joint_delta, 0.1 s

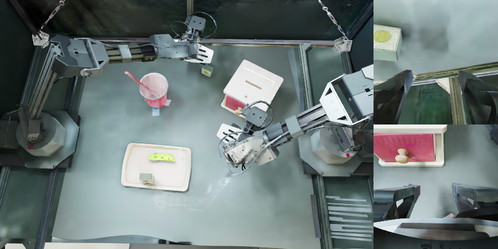R joints 16 13 27 -28 83 150, 20 -193 74, 58 -32 -75, -49 -87 -2, 45. L joints 26 38 -15 36 48 -68, 333 -16 56, 55 -14 -82, 28 96 2, 58. Camera -317 -21 955, 38 2 -92, 3 -100 -1

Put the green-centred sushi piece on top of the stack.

R500500500500500500501 L477508448408533606501
